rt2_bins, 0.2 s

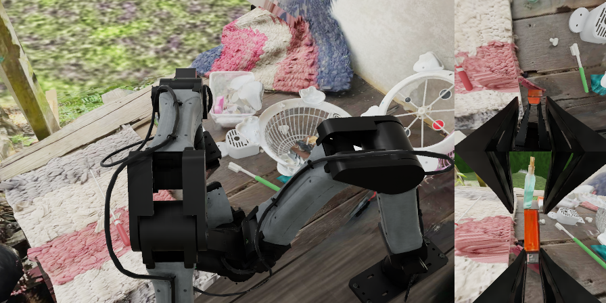R 284 24 61, 91 -17 -38, -12 -98 15, 21. L 337 28 113, 7 -7 -100, -9 -99 6, 43. Camera -227 280 896, 57 -33 -75, -51 -86 -1

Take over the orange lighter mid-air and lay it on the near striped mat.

0 128 128 128 128 128 128 255 128 128 125 128 128 129 144
